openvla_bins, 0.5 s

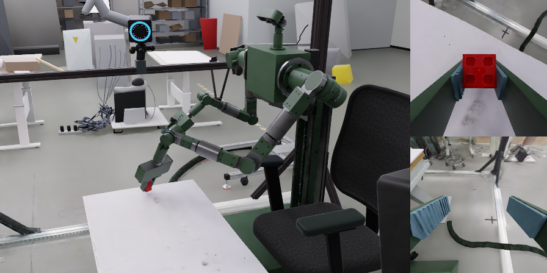R -205 -8 2283, -76 65 -3, -34 -35 87, 86. L -252 214 1863, -36 71 60, 67 -25 70, 31. Camera 878, 0 -94 -34

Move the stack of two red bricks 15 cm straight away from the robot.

128 128 128 128 128 128 255 112 147 128 128 128 129 71
